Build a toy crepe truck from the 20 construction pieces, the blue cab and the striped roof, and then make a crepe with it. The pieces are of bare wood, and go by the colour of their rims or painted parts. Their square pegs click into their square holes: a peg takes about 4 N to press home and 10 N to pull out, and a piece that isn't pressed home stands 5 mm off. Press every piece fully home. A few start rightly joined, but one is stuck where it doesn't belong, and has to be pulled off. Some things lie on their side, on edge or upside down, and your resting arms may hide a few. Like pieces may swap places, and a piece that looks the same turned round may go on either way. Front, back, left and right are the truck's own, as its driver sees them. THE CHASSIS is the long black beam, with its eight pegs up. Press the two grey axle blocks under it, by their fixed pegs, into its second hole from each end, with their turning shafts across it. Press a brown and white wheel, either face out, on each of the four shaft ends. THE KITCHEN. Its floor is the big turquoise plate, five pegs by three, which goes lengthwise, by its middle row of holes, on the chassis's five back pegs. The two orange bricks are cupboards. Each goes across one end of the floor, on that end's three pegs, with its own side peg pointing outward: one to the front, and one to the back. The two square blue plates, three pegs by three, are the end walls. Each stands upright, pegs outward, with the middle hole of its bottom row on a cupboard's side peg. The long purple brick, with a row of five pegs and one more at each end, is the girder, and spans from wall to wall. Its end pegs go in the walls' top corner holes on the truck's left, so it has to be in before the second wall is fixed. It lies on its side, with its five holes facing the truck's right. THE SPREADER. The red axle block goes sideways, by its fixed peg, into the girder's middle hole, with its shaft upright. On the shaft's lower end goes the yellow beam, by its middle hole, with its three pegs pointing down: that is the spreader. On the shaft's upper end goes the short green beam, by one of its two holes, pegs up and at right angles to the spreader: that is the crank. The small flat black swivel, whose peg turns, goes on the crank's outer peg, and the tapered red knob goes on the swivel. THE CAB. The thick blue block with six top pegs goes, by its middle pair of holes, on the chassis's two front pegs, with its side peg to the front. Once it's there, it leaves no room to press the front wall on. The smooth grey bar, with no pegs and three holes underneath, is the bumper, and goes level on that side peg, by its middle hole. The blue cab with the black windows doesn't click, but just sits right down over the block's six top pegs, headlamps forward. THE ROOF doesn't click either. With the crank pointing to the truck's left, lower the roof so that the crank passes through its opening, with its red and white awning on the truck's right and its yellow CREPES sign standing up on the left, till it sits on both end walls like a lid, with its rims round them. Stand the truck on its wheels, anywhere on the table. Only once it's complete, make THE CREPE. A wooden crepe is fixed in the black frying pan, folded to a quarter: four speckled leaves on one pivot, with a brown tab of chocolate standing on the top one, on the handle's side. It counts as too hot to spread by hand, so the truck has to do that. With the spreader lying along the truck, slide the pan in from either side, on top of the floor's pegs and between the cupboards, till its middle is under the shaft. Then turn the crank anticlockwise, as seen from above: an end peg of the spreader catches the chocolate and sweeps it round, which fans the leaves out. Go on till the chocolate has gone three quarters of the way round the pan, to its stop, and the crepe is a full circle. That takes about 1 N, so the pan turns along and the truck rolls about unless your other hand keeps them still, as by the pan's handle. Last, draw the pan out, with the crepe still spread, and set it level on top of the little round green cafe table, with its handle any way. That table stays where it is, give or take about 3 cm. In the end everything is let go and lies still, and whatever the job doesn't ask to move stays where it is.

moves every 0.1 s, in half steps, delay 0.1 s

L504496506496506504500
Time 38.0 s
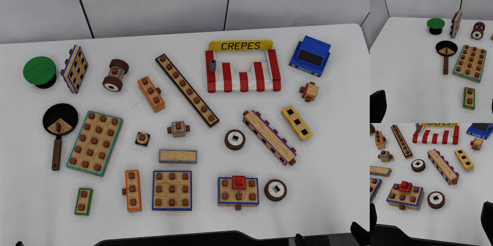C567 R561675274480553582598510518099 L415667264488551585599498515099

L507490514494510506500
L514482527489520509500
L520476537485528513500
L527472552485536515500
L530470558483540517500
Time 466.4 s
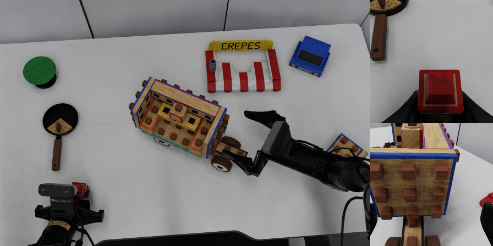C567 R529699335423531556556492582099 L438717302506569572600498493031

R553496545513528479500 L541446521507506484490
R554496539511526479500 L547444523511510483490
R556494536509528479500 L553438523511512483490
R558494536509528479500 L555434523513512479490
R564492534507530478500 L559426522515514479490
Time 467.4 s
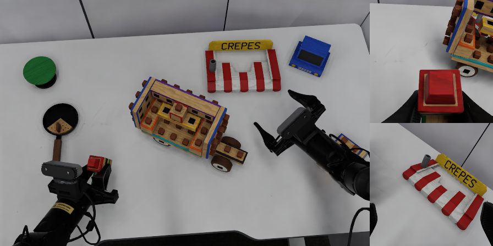C567 R551697347456539581575467557099 L454692310531551580595477478031

R577490515501530480500 L554418509511518485490
R581490511499532480500 L562422510509520487490
R576490507499530482500 L560430510507520488490
R576492499497530482500 L567438514502522494490
R576492495495532482500 L575446517498524498490
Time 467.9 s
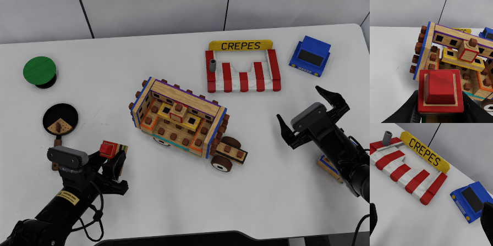C567 R567695349480544588580456541099 L466677314545543578589470465031

R577492491493532484500 L577454519496524502490
R579492485491532485500 L579464523492524507490
R579494479489532485500 L578466527489522511490
R574494476489530487500 L575470527489522511490
R574496465485532489500 L570472534491516517490
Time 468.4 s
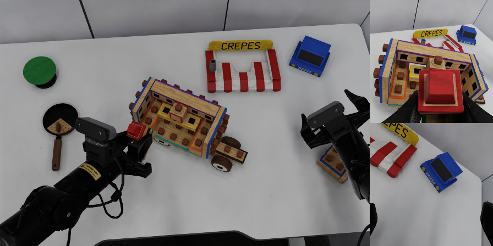C567 R582694345503550587582450526099 L481670320554550568584472454031

R577498455483534491500 L568474542491512521490
R565500458484528493500 L552478541493508522490
R557504447480526497500 L541488551494502526490
R554504437478528501500 L538498560492498526490
R546504441480526503500 L533500554493496522490
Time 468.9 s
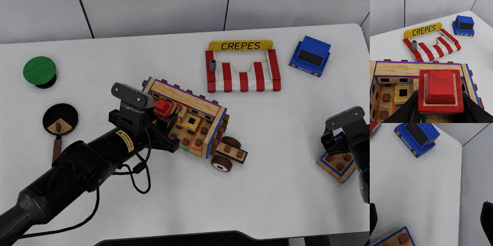C567 R594694337519558579584449517099 L491668330548560564586483452031

R530508438478522507500 L527512556495494522490
R518510431477518511500 L526522560495492524490
R512510429477518513500 L526526562495490522490
R493508423475510520500 L521536553497490520490
R471508420476506531500 L515542543497490516490
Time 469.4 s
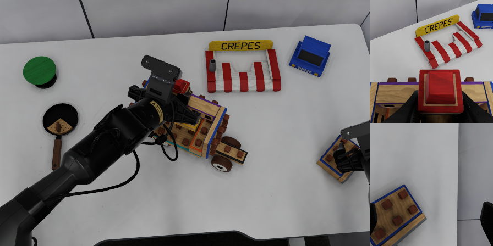C567 R599696323526571566589456512099 L496674344534569564590495457031

R464504436482500527500 L512532529499492512490
R447498447488494529500 L507514514500496506490
R433492450490490531500 L506496504
R436490458492488530500 L504486500
R428484464498484532500 L504486498
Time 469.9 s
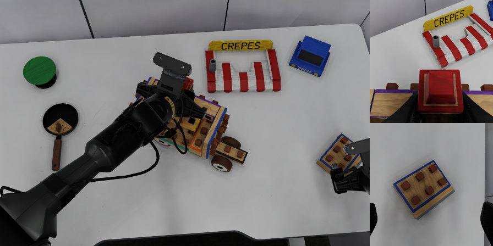C567 R589695311508580559596478517099 L497680348529571564591499460031

R420476469502480532500 L504488498
R423476475504480528500 L502488498
R425472479507478524500 L502490498
R431470482509478523500 L502494498
R437468484511480521500 L502496498
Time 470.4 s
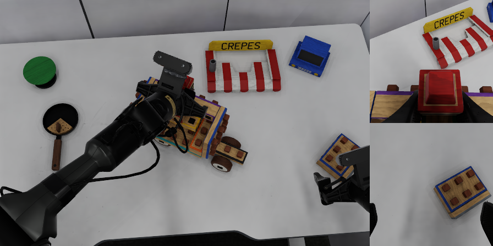C567 R576691307488577562596493528099 L498679347529571564592499460031

R445472487509482519500 L502496498
R453474489507484514500
R458478491507486512500
R464480492507488510500
R468480494505488508500
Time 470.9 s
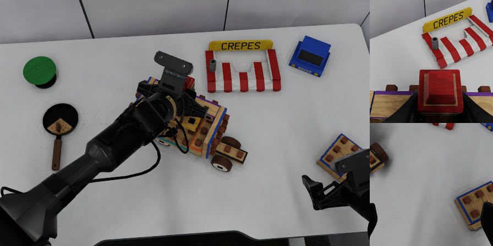C567 R570687306478572565594498534099 L498679347529571564591499460031

R470482492505488508500
R470482492505490508500
R472480494505490508500
R474484494506490506500
R478488495504492504500
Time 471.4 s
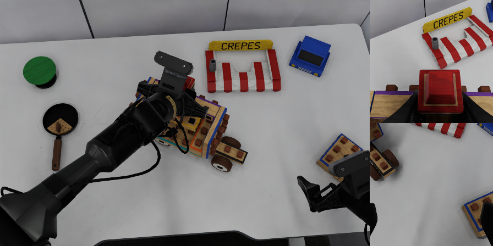C567 R567685306473570566593500538099 L498679347529571564591499460031

R482490497504494504500
R484492497502494504500
R486492497502494504500
R486492495502494504500
R486492495502494504500
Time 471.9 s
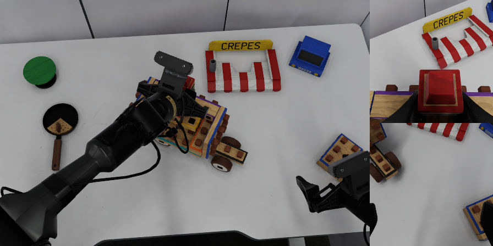C567 R566684305472569566592500539099 L498679347529571564591499460031

R488494497
R494496500
R498496500
hold
hold
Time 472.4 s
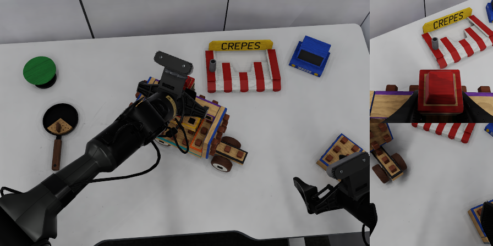C567 R564684305470569566591501541099 L498679347529571564591499460031

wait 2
L498504498
L498506496498498502490
L498508498
L498512498
L498510500
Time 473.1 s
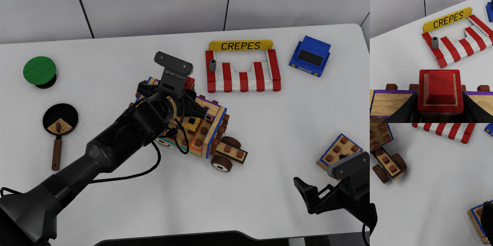C567 R565684305470569566591501540099 L498679347528571564592499460031

L498510500
L498510500
L500512500
L500510500
L500510500
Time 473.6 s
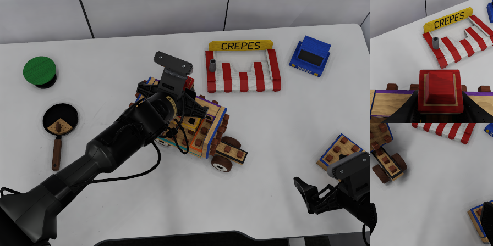C567 R565684305470569566591501540099 L498679347528571564592499461031

L500510500
L500508500
L500506500
hold
hold
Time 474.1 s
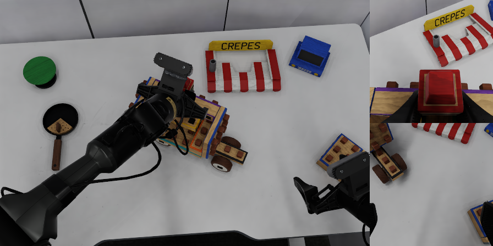C567 R565684305470569566591501540099 L498680347527572564592500461031

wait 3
L502498500
L502500500
hold
L502500500
L502502500
hold
hold
L500502500
hold
L500504498
L500506500
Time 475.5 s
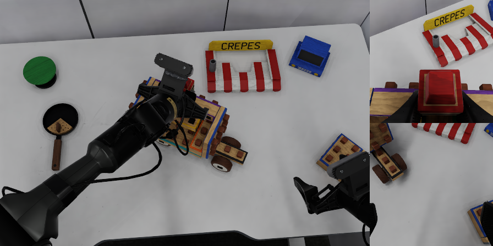C567 R565684305470569566591501540099 L498681347528572564592500461031

L500504500
L500504500
L500506500
L500508500
L500508500
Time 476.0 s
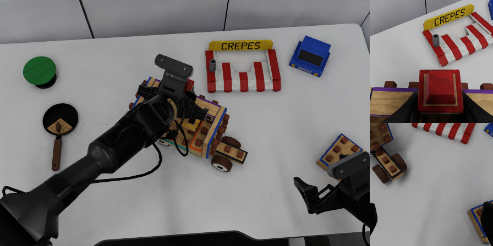C567 R565684305470569566591501540099 L498681347528572564592500460031

L500506500
hold
hold
hold
L496526496496500502490
L493550492492498505490
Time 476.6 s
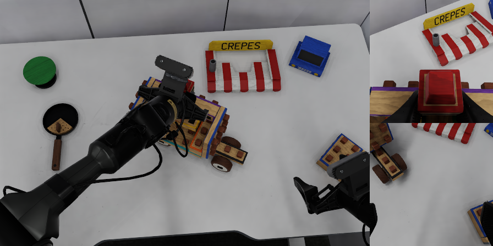C567 R565684305470569566591501540099 L498682347528572564592500460031

L489566489490498507490
L485578487485498511490
L487570487487498511490
L487566487485496511490
L487566487485496509490
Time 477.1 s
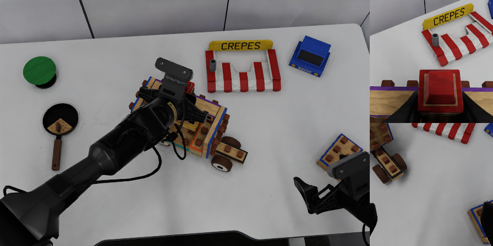C567 R565684305470569566591501540099 L498683347529571565592500460031

L485566485485496511490
L491544489490498507490
L494520494494498504490
L496508496496500502490
L498494498498500500490
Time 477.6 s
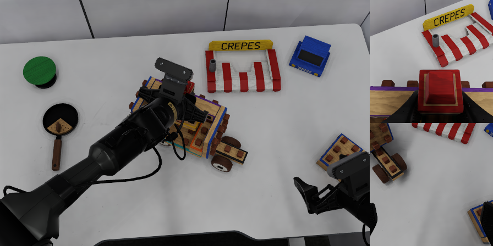C567 R565684305470569566591501540099 L498683347529570565592500460031

L498498498
hold
hold
hold
hold
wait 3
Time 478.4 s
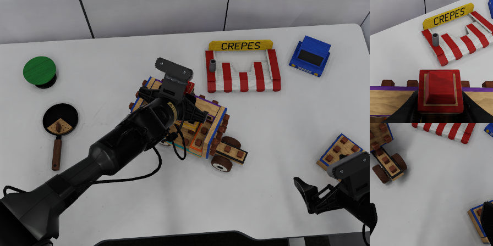C567 R565684305470569566591501540099 L498683347528571565592500460031

hold
L498500500498498500516
L498498500500498500516
L498498500500500500513
hold
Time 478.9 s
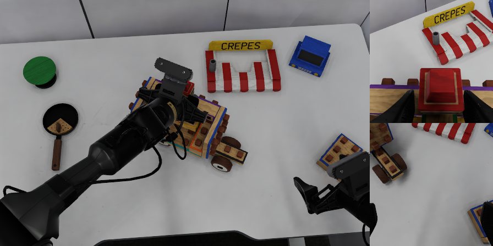C567 R565684305470569566591501540099 L498683347528572564592500460045

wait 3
L496488492
L491478481
L484464467
L479454455
L486468463
L493486478
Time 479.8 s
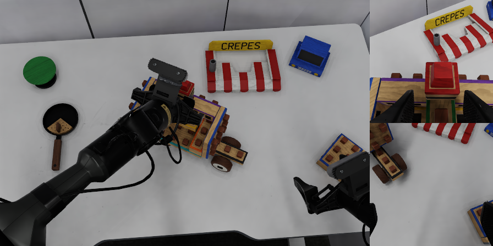C567 R565684305470569566591501540099 L495676342529570565592499461045

L499500488
L500508492
L500506492
L500504492
L500502494
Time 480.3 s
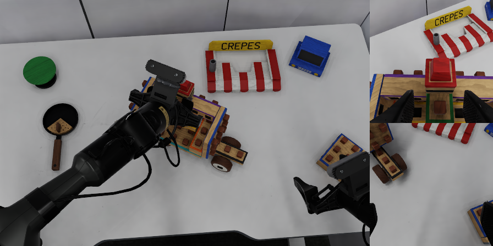C567 R565684305470569566591501540099 L495676341528571564592500460045

hold
hold
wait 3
R510506507494498496500 L482500503498498502500
R519510513490496493500 L461498508498496504500
R533516520485494487500 L435498512496494506500
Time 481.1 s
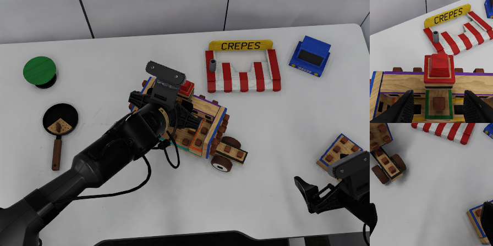C567 R566683306471570565591500541099 L492676340527572564592500460045

R541526525481490485500 L417496513496492508500
R535526520483490487500 L427498512496494506500
R539530524483488485500 L427496508496494506500
R544536527481488483500 L424496503496494506500
R550538529479486481500 L416496503494494506500
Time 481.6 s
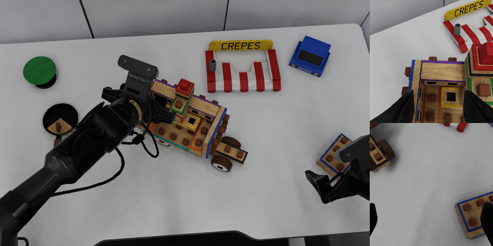C567 R574688312472580553588499548099 L477675342521575562593503465045

R552544531479486481500 L412496499494494506500
R554548531479484481500 L410496494494494506500
R552548531479484481500 L412498491494494504500
R552552531479482481500 L415496487494496504500
R552556529479482481500 L415496483494496504500
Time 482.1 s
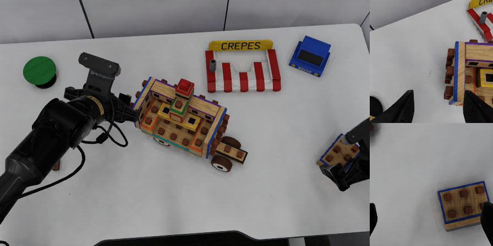C567 R583696317476589539583498556099 L460673340517578560595504468045

R550558529481482483500 L417496481494496504500
R550562527481480483500 L417496475496496502500
R548564527481480483500 L418496471496498500500
R546564527481480483500 L422496469496498500500
R535562522487484485500 L426496463
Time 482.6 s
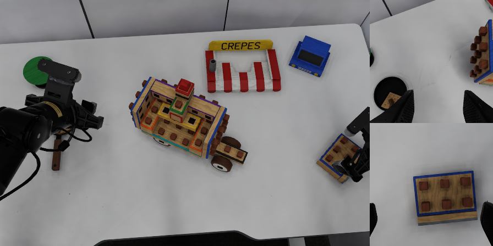C567 R593709324481596522575500566099 L441672334515580557595503470045

R523560517491486489500 L426496457
R515556515493488492500 L430498458498500500500
R509538511494492494500 L437504450496500498500
R506520506498494494500 L439510444
R504510502500496494500 L445514443496500496500
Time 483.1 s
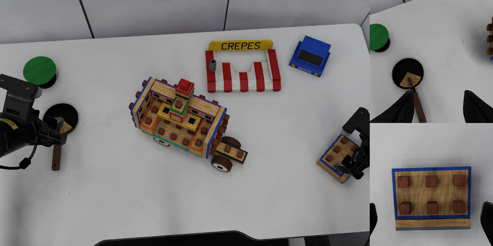C567 R596717325482597518572501569099 L429671324516581556596502470045

R504506502500496496500 L454520437
R502508502 L460524433498502494500
R502508500 L466524436500504494500
R500506500 L474524434504504492500
R500504500 L482524437506502492500
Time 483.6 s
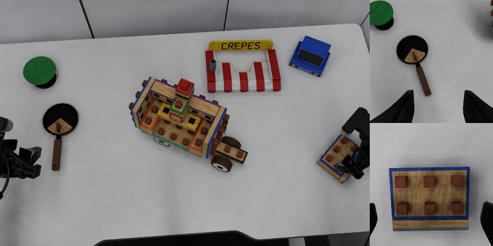C567 R596717326483597518571499570099 L419676309520580556595498470045

L487522445506502492500
L493518455510502495500
L496514464512502495500
L500512470512500495500
L501510476510500495500
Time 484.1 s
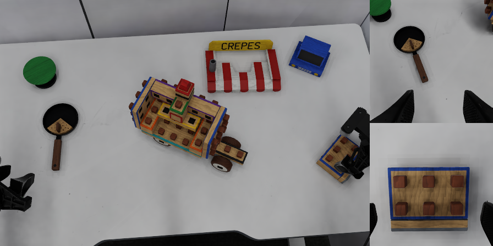C567 R596718326484597518571499571099 L418679300522575562595497469045

L501508480508500496500
L501506484508500498500
L501506486510498499500
L501506486512498497500
L503506486512498497500
